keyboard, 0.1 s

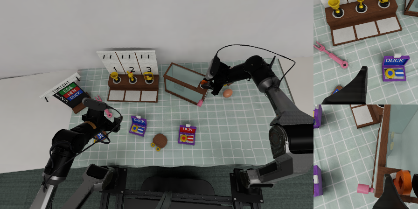R 154 655 380, -59 77 23, 36 0 93, 34. L -240 607 220, 18 79 59, 95 2 -32, 76. Camera 850, -9 91 40, 100 9 0

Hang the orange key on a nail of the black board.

R> d10 r13 s6 e1 l1 L> d22 r8 w13 i3 e3 l2 x1
